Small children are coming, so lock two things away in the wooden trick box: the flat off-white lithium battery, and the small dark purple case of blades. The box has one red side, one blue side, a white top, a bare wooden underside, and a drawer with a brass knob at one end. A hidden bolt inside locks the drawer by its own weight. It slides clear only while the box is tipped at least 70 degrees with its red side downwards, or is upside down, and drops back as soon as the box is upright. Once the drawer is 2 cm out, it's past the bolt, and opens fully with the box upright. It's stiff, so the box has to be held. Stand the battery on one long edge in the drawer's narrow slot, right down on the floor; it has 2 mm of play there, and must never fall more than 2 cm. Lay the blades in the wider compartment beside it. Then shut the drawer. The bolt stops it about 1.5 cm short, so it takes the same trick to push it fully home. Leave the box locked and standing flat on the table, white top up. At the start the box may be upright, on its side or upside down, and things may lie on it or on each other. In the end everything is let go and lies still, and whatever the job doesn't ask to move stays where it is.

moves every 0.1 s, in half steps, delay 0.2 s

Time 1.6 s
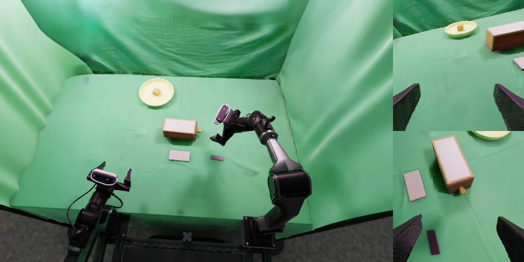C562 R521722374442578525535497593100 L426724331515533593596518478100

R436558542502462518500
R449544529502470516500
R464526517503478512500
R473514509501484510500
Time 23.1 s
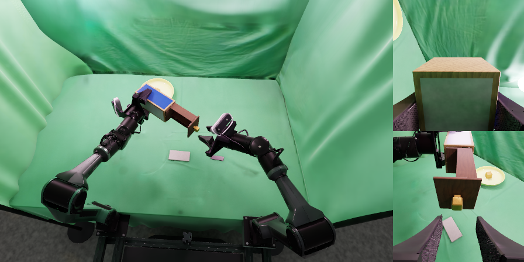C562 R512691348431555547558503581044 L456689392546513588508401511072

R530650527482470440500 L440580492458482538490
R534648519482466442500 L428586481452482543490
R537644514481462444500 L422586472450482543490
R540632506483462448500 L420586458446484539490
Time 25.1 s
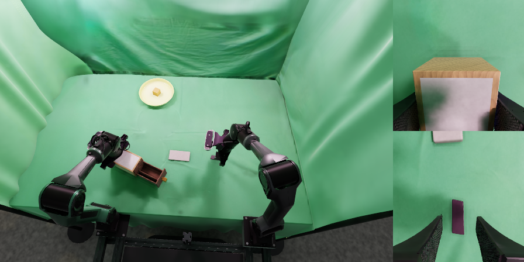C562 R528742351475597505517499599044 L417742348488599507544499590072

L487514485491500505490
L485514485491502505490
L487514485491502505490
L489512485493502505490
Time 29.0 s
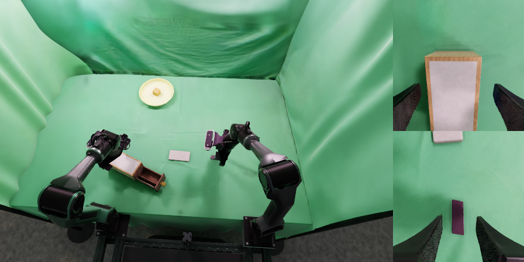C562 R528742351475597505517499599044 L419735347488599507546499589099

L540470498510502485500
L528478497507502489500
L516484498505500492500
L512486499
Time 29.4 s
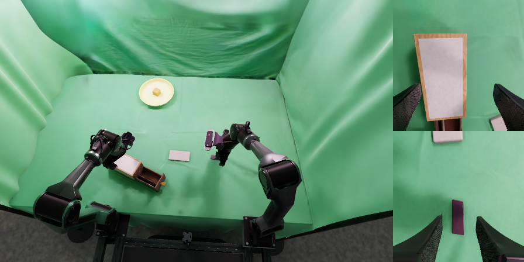C562 R528742351475597505517499599044 L425731347496599512547492588099

L508488499
L508490499
L508490499
L506490499
L504490498
L504494498
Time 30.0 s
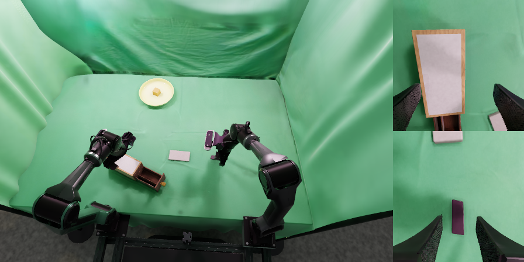C562 R528742351475597505517499599044 L426730347498599513547490587099

hold
hold
hold
hold
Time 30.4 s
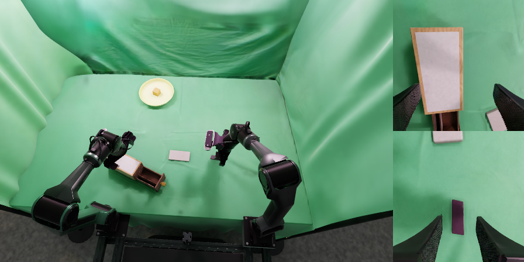C562 R528742351475597505517499599044 L427730347498599514547489588099

R496512500
R490524499500500498500
R486536499
R486538499
R490536497498502498500
R492530497
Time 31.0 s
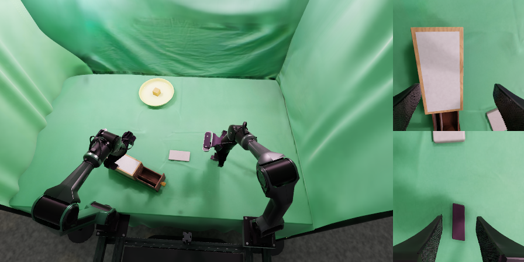C562 R526747351476597504515499599044 L427730347498599513547489588099

R494520497
R494518497
R494518499
R494520499
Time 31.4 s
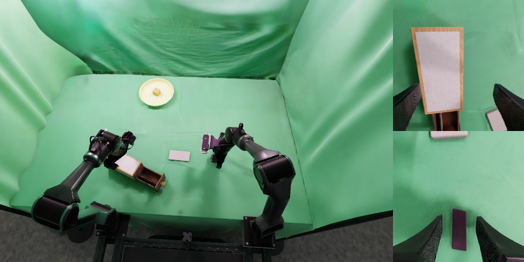C562 R525749351477597504515500599044 L427730347498599513547489588099

R494522497
R494518497
R496514498
R496508498
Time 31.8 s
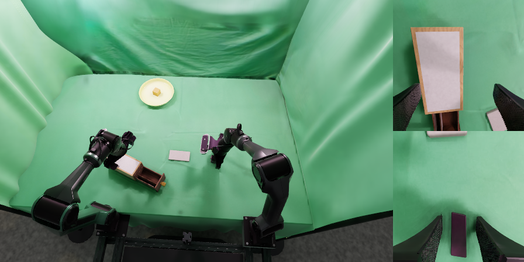C562 R524752351477597504515500599044 L427730347498599513547489588099

R498504496
R498504496
R498504496
R498504496
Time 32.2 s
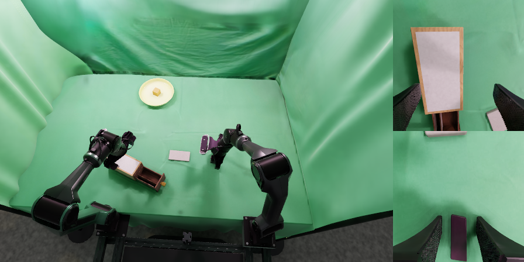C562 R524753351477597504516500599044 L427730347498599513547489588099

hold
hold
hold
hold
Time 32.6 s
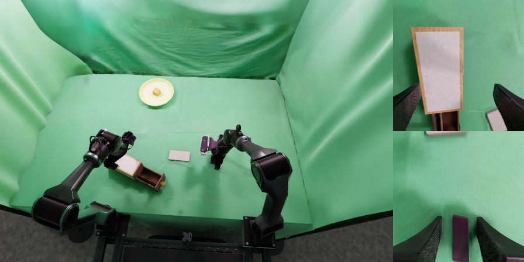C562 R524753351477597504517500599044 L427730347498599513547489588099

hold
R500498500500500500460
R500498500500500498460
R500498500500500500470
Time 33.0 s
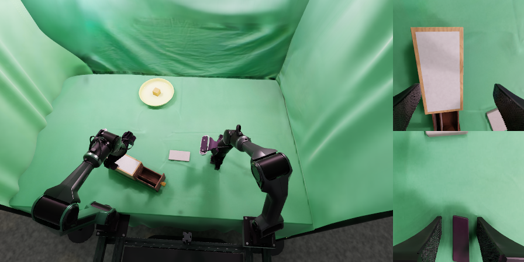C562 R524753351477597504517500599030 L427730347498599513547489588099

R500498500500500500481
R502500502500500498481
R502500502500500500481
hold
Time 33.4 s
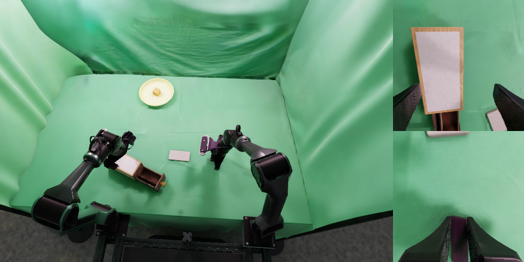C562 R524753351477597504516500599020 L427730347498599513547489588099

hold
R498482502
R496464502
R469444507506504501490
R445430511510508501490
R404430513514512505490
R376434512515516508490
R361436502515518512490
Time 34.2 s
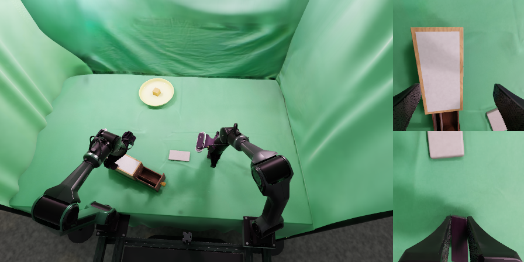C562 R516745352476597509520496598020 L427730347498599513547489588099

R356438494515520515490
R359448480510520519490
R358456470508520521490
R360466452504518520490
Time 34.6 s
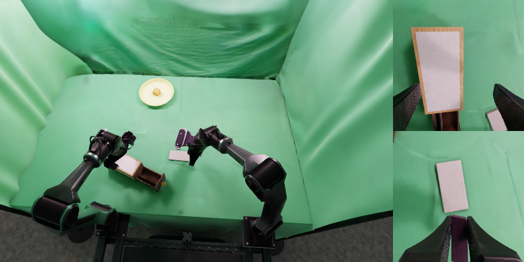C562 R489734349470594519530491595019 L427730347498599513547489588099

R361472440502518520490
R368476427498516522490
R371474421498516524490
R391486427496512522490
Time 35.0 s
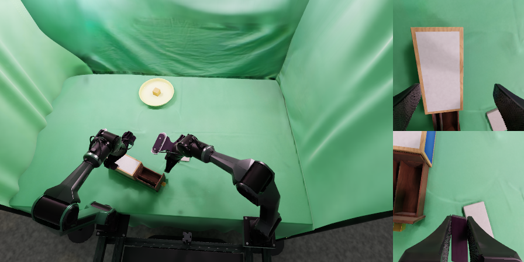C562 R467731338463590521539495592019 L427730347498599513547489588099

R408498437496512520490
R441520462499508514490
R465536485501504508490
R482532498503502506490
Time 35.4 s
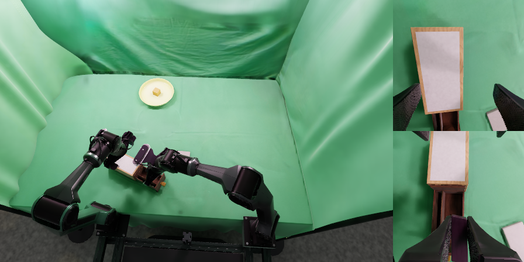C562 R454732327457588521545501590019 L427730347498599513547489588099

R492528503
R495514506
R496504504
R496498504
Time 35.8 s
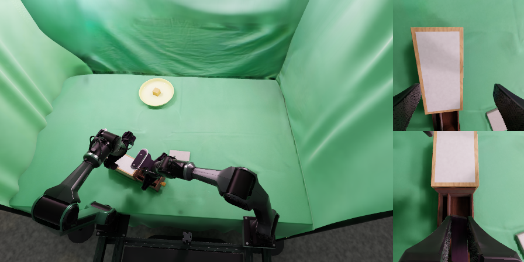C562 R453737327456587522545501589019 L427730347498599513547489588099

R496498504
R496498504
R496498504
R498498504
R498500502
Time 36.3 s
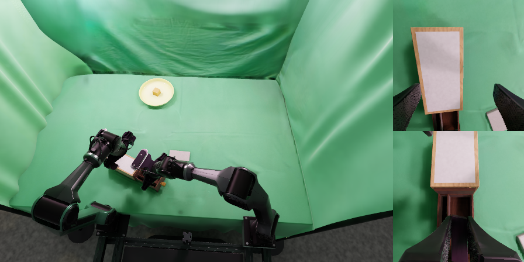C562 R453736327455587522545500589019 L427730347498599513547489588099

hold
hold
hold
hold
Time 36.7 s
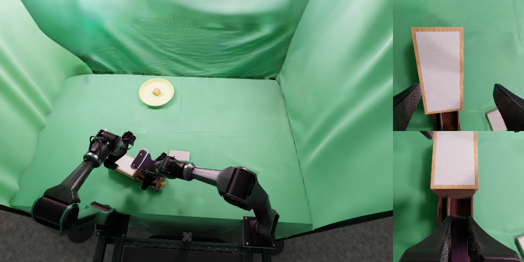C562 R453737328455586523545500589019 L427730347498599513547489588099

R500514500498498498490
R498528502
R498538502
R496538502498498498490
R498532500
R498524500
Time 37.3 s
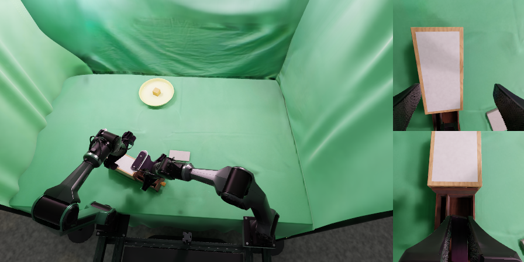C562 R452742328456587522544499590019 L427730347498599513547489588099

R498516500
R498514500
R498514500
R500516500
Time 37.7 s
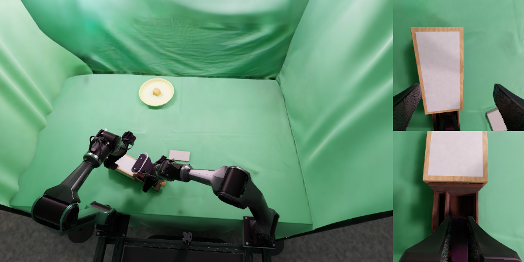C562 R452745327457587521543499590019 L427730347498599513547489588099

R500518500
R500512500
R500508500
hold
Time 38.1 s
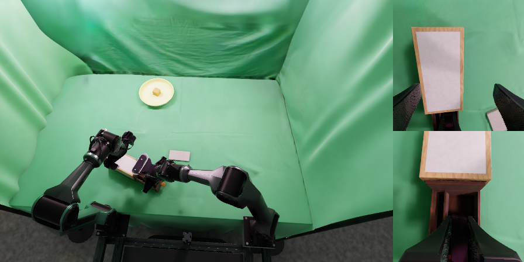C562 R452748327456587521543499590019 L427730347498599513547489588099

hold
hold
hold
R500502500498502500514 L500500500500500500476
R500502500498502500505 L500500500500500500476
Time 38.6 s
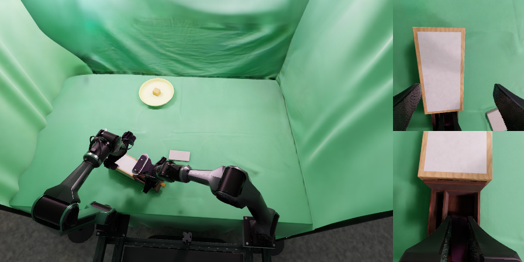C562 R452748327456587521543500590019 L427730347498599513547489588099

R500500500 L500500502500500500488
hold
hold
hold
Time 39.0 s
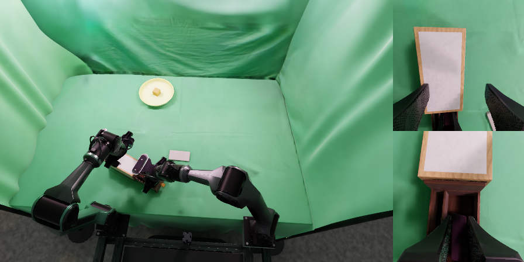C562 R452748327456587521543500590021 L427730347498599513547489588076

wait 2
R502478500
R502454500
R510424505 L531502509495494489500
R517396510498502502500 L562506520490486479500
R546390525490506503500 L608510531481476464500
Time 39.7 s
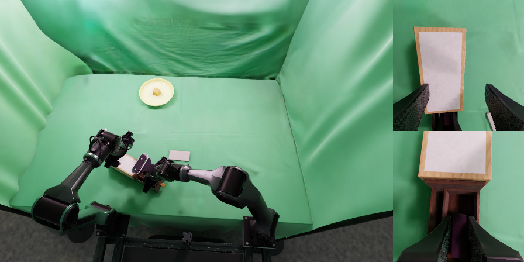C562 R453745327458588520544501590022 L427730347499599513546489588076

R575396537482508502500 L635516535476470455500
R599404540473508507500 L651518535470466453500
R609404535469506513500 L655518533468464453500
R601404518470502519500 L640524526470468459500
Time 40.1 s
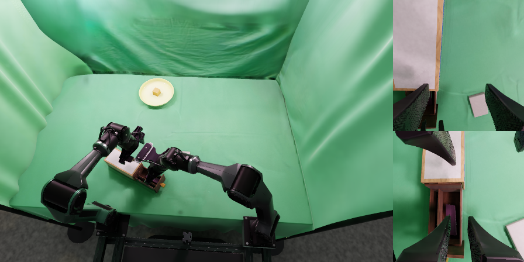C562 R462729333458589514549510587022 L446732352519598503531492595076

R590406503474498524500 L624530522475470465500
R567420492480494522500 L591540515484480478500
R549432489486494521500 L563548510491488489500
R531452487492494515500 L536540505498494496500
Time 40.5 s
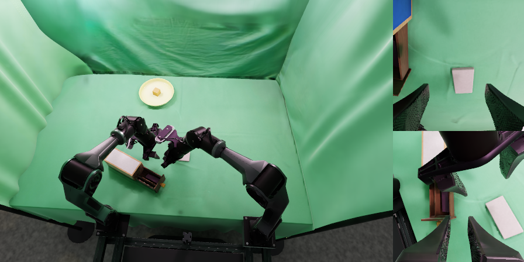C562 R478713337446584500549531582022 L467739355538592492514503599076

R521466488495494510500 L522530504
R513480489497496506500 L510518501
R509488491 L504512498
R505490492 L502510498
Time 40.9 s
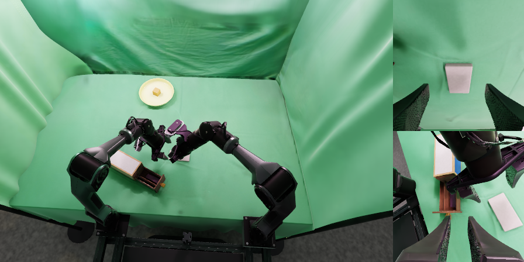C562 R481709337442581497546536581022 L471742356539592493513502599076

R505492492 L502510498
R505492492 L502510498
R505492494 L502508498
R502496496 L500506498
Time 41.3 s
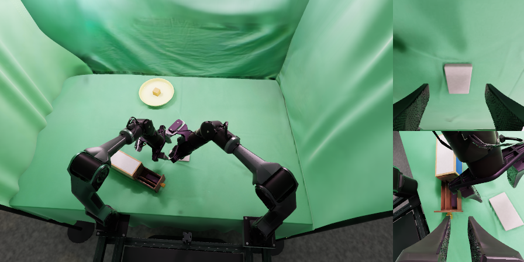C562 R481708336441581497546537581022 L471743356539592493513502599076

L500504498
hold
hold
hold
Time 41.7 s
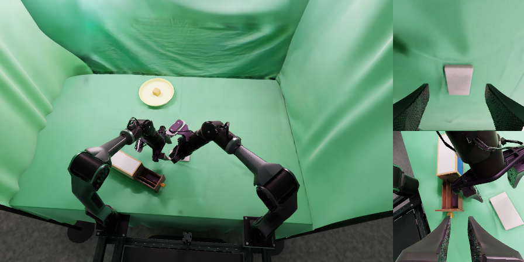C562 R481708336441581496545537581022 L471743356539592493512503599076

hold
L502512500
L506522501502498500500
L510530499
L512530499
L510524501
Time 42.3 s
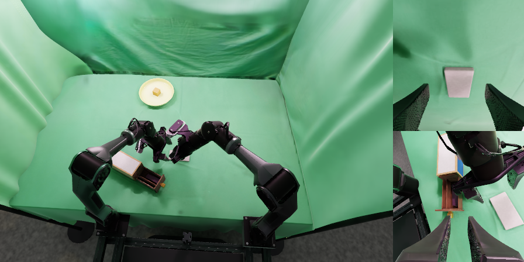C562 R481708336441581496545537581022 L472746356539592493511502599076

L508520501
L506512503
L506512501
L506512501
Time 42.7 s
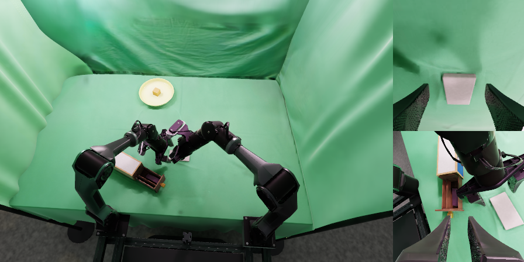C562 R481708336441581496545537581022 L473750356539592494510502599076

L506514501
L506514501
L504510500
L502504500
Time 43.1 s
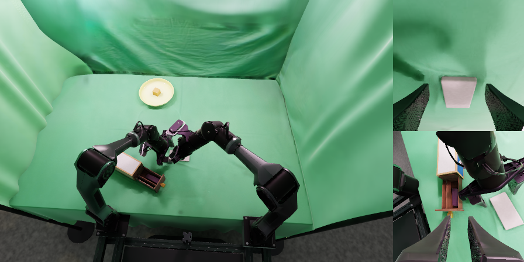C562 R481708336441581496545537581022 L474752356539592494510502600076

hold
hold
hold
R482490504495498506511 L500500500502502500460
R461480508491496511511 L500500500502502500460
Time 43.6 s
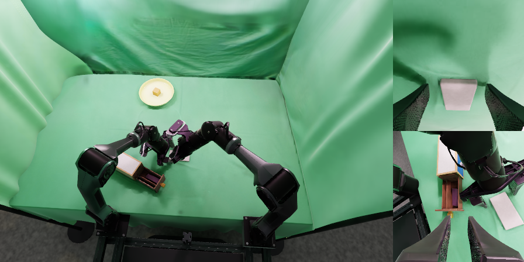C562 R481707336441581496545537581025 L474753356539592494510502599068

R453478509491496513506 L500500500502500500460
R457482510491496513500 L500500500500500500460
R473492505493498507500 L500482500502500500460
R484498500496498504500 L500464498502500498460
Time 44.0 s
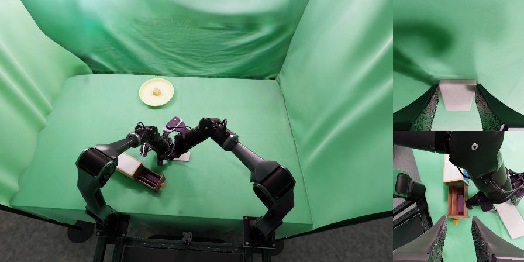C562 R475704337435576493542543580033 L474753356539592494510502599049

R492502501 L497440494507508493490
R494504499 L493420491515514487490
R496504502 L487412485526526478490
R496504502 L482414478535532473490
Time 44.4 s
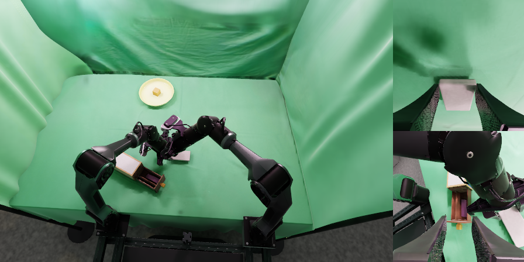C562 R474703337435575492541544580033 L475747355542591497514497599049

R496502500 L478420474543534470490
L476424476549534471490
L476426480555530473490
L473428483558528478490
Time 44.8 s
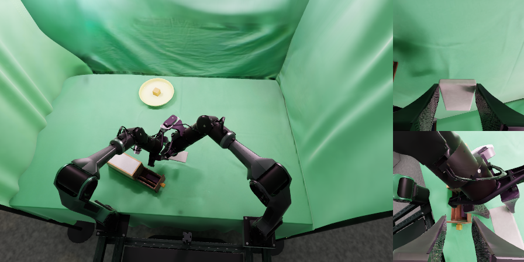C562 R474704338435575491541545579033 L472735350555583504530476592049

L472434483562524482490
L470438483566522486490
L468444483567518491490
L466448483569516493490
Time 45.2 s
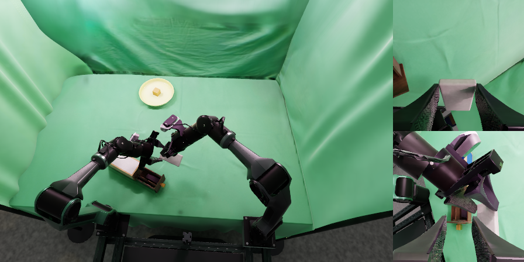C562 R474704338435575491541545580033 L467724346567571521540441571049

L465456485565510496490
L467462487560508500490
L473468493548504503490
L476474496540502502490
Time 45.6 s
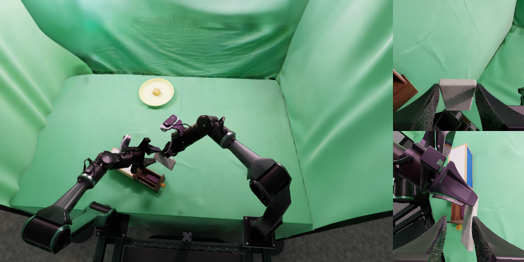C562 R474704338435575491541545580033 L462718342571560538543421544049

L484480498528500501490
L488484501520500500490
L494486503512498499490
L496486504506498499490
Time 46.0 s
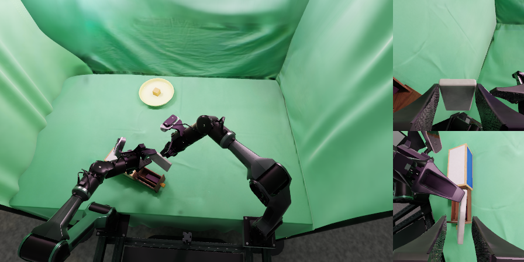C562 R474704338435575491541545580033 L460717341571555545544416532049

L498488504
L498488504
L500488504
L500490504
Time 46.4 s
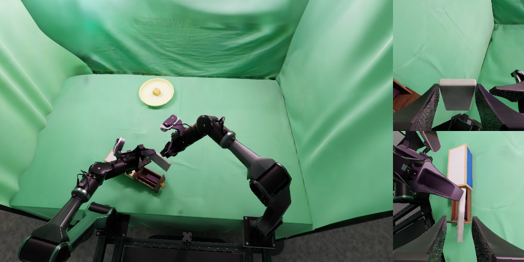C562 R474704338435575491541545580033 L459717341571554546544416531049

L500490504
L500492502
L502492502
L502496500
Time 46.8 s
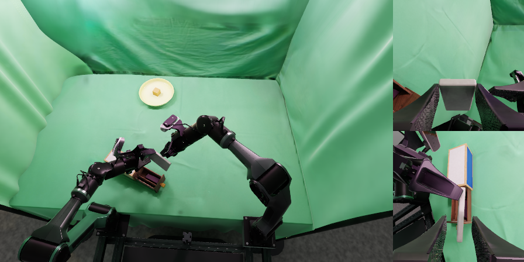C562 R474704338435575491541545580033 L459716341570553547544415531049

hold
hold
hold
R501514494498504498500
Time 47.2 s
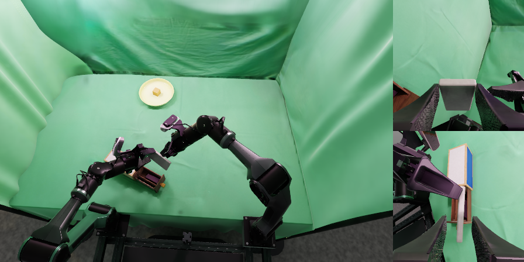C562 R474704338435575491541545579033 L459715342571553547543415531049

R501530486498508498500
R494538483498508498500
R485534490500506500500
R480522496
R482520498
R488520499
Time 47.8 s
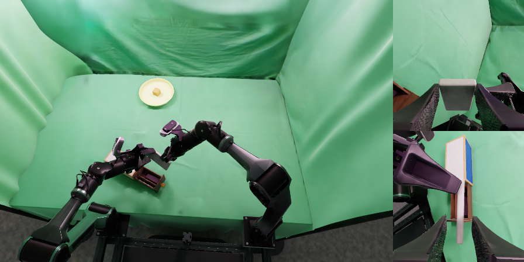C562 R473709335436576492544546578033 L459715342571553547543415531049

R490518501
R490518501
R488518501
R486518501
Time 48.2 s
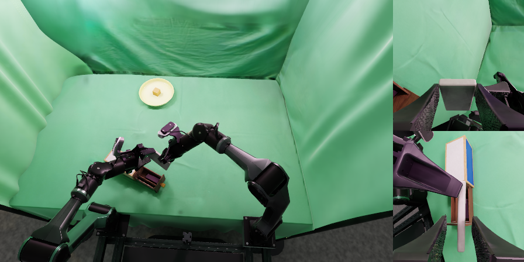C562 R471711335435576492544546577033 L459715342571553547543415531049

R488518501
R492514501
R496510502
R498506502
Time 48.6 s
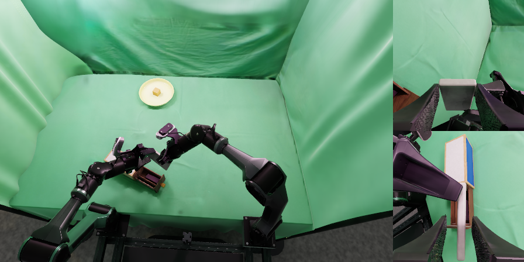C562 R469713335435576492544546577033 L459715342571553547543415531049

R498506500
R500506500
R500506500
R500504500
hold
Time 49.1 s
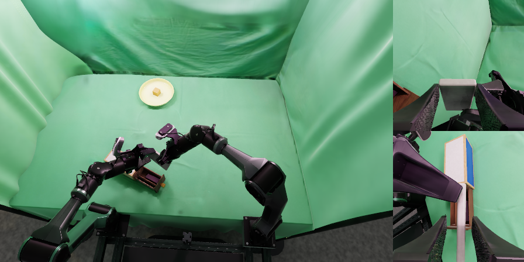C562 R469714335435576492544546577033 L459715342571553547543415531049

hold
hold
hold
R500500500500502500466
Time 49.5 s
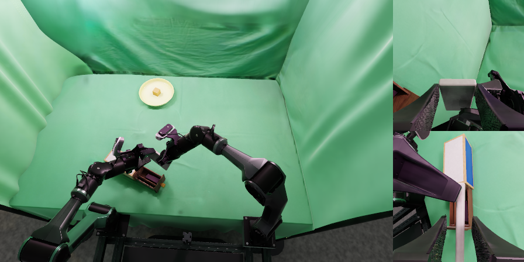C562 R469714335435576492544545577033 L459715342571553547543415531049

R500498500500502500466
R500498500500502500481
R500498500500500500491
R500498500500500500491
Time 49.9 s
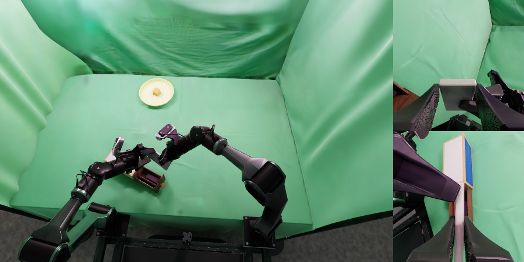C562 R469715335435576493544545577010 L459715342571553547543415531049

R500498500500500500491
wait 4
L500500500500500500516
L500500500500500500516
L500500500500500500514
hold
